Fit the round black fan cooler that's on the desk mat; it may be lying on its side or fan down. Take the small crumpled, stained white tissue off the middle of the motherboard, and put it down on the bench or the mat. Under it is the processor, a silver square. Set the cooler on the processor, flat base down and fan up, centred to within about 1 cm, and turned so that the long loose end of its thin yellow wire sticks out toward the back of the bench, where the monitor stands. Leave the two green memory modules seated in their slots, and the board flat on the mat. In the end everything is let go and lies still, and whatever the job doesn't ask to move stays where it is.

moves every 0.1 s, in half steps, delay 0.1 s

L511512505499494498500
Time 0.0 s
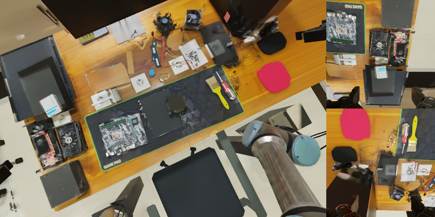C580 R610624326481588543408500460087 L388623231481589542409500459088

L522526509497486495500
L549556520492470490500
L574582528490458483500
L596610537487444478500
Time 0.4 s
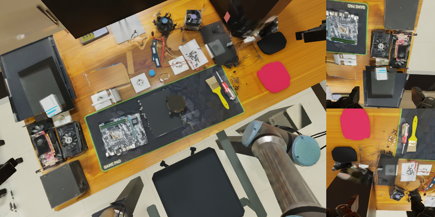C580 R610624326481588543408500460087 L391626232481590540411502454088

L613632543483434475500
L623648545481428475500
L627658546481426475500
L625666546481426475500
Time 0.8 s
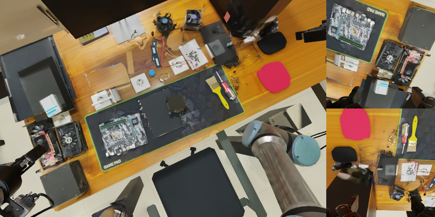C580 R610624326481588543408500460087 L403640237482594529426507433088

L623670543481428475500
L619676542483430475500
L617678542483432475500
L614682539483434475500
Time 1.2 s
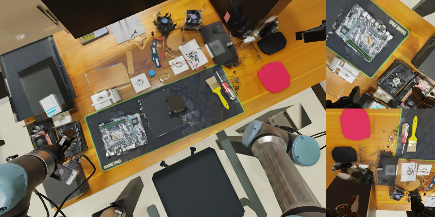C580 R610624326481588543408500460087 L418660243485597517451508413088

L610684538483436475500
L604678537485440478500
L599674534486444480500
L586652528488450483500
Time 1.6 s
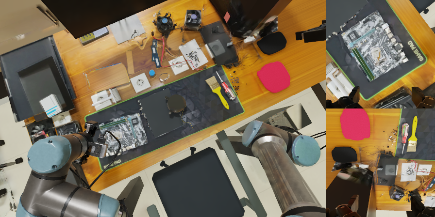C580 R610624326481588543408500460087 L431682248492599507476505403088

L574634526489458485500
L557604520491466488500
L544580514494476490500
L529552509496484493500
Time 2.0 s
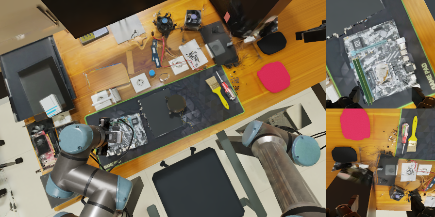C580 R610624326481588543408500460087 L441698251498600502495502400088

L518532504497490497500
L508518502
L504510501
L502506500
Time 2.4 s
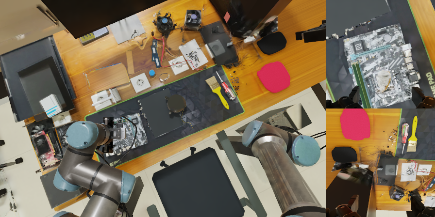C580 R610624326481588543408500460087 L443703252500600500500500400088

hold
hold
hold
hold
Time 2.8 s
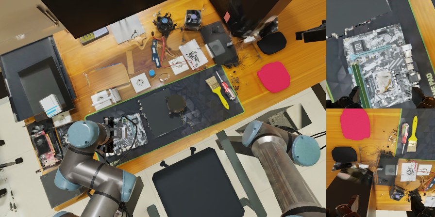C580 R610624326481588543408500460087 L443704252499600500501500400088

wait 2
L496512499500506498483
L494526499500512498483
L488554497500522498483
L484578496500528500490
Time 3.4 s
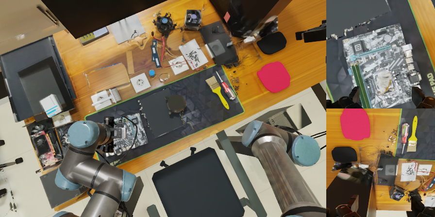C580 R610624326481588543408500460087 L443705252500600500499500400083

L486590497500524500492
L490594498500518500500
L493580496500510500500
L495566497
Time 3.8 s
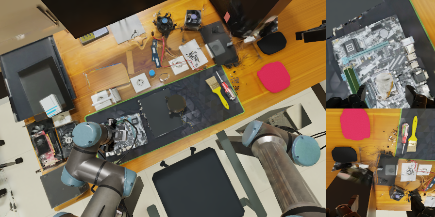C580 R610624326481588543408500460087 L442715252500600500489500401070

L497544497
L497526497
L497514497
L499508498
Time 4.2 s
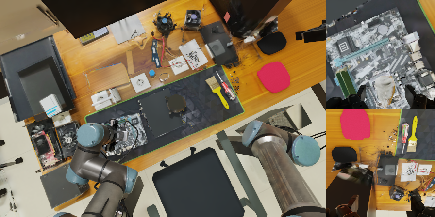C580 R610624326481588543408500460087 L442721252500600500487500401070

L499504498
hold
hold
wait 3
L500500500500500500460
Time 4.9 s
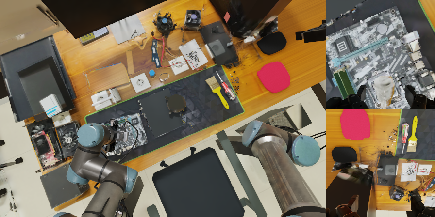C580 R610624326481588543408500460087 L442721252500600500487500401070

L500500502500500500460
L500498500500500500460
hold
L500498500500500500460
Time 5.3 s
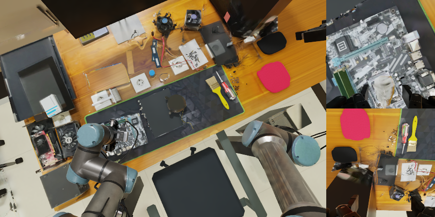C580 R610624326481588543408500460087 L441721252500600500487500401053

L500498500500500500460
L500480502500500500469
L500464502502500500469
L515426506502500500469
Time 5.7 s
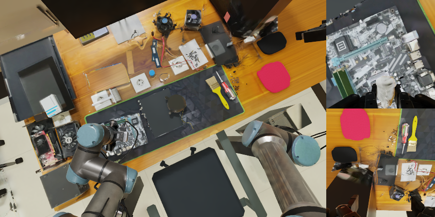C580 R610624326481588543408500460087 L441721251500600500487500401031

L529396507
L579406514
L626426523
L666454529
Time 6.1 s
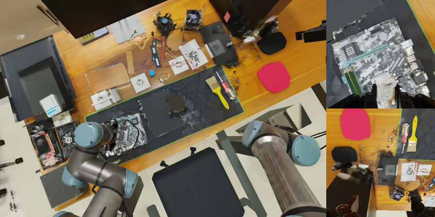C580 R610624326481588543408500460087 L445711252500600500487500401031

L692474533
L706488534
L712496535
L680532530
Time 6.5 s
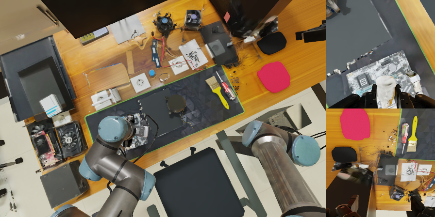C580 R610624326481588543408500460087 L466707256500600500487500401031

L649566523
L599586515
L561598510
L534586506
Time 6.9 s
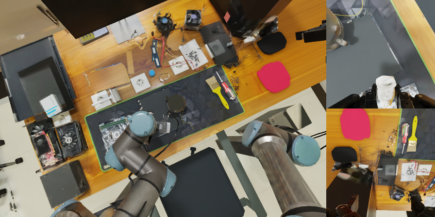C580 R610624326481588543408500460087 L485713259500600500487500401031

L516572502
L506550499
L502530499
L500518498
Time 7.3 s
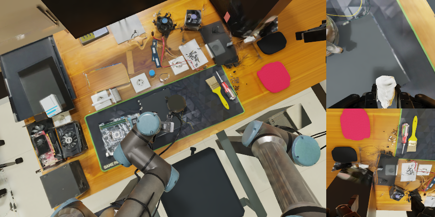C580 R610624326481588543408500460087 L488721260500600501487501401031

L500510498
L500506498
L500504498
hold
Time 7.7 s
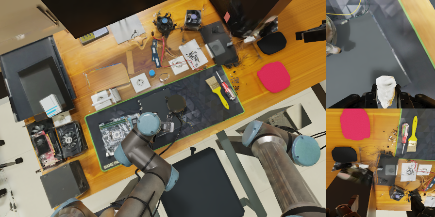C580 R610624326481588543408500460087 L488723260500600501487501401031

hold
hold
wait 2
L500500502500500500540
L500498502500500500540
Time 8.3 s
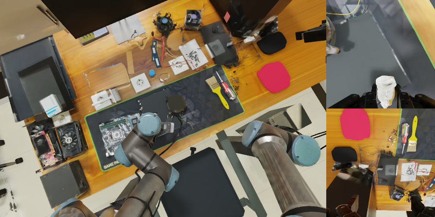C580 R610624326481588543408500460087 L488723260500600501487501401031

L500480502500500500540
L500462502500500500540
L505426514495508495540
L512394526492516490531
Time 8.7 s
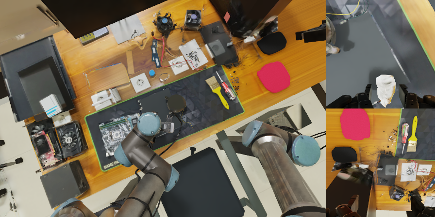C580 R610624326481588543408500460087 L488722260500600500487500401058

L527382558483536477516
L541376588473554465510
L558394620464574452509
L567412645456588442500
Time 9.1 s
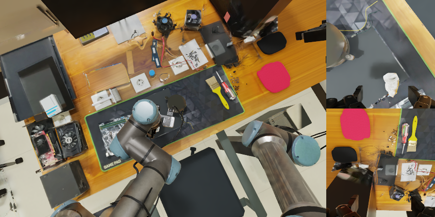C580 R610624326481588543408500460087 L491709265507600493474495403080

L572442657453596438500
L573466663452598435500
L568494658454594436500
L563516650455588438500
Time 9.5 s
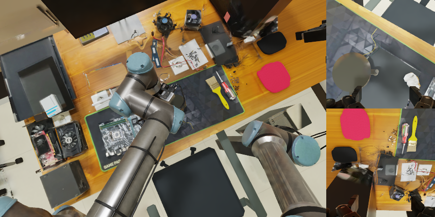C580 R610624326481588543408500460087 L500701283522592468438488423082

L555532632459578445500
L549540616464568452500
L537538589472554463500
L529534568478542470500
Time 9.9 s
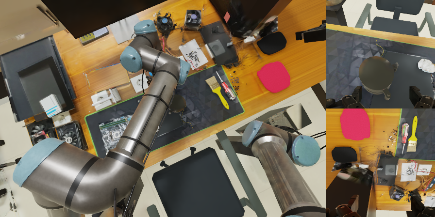C580 R610624326481588543408500460087 L507704300526578444413494451082

L519524543486528480500
L511516525491516488500
L505508514496508493500
L503504507
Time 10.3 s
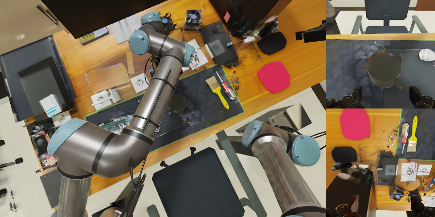C580 R610624326481588543408500460087 L510707307525571435407499464082

hold
hold
hold
hold
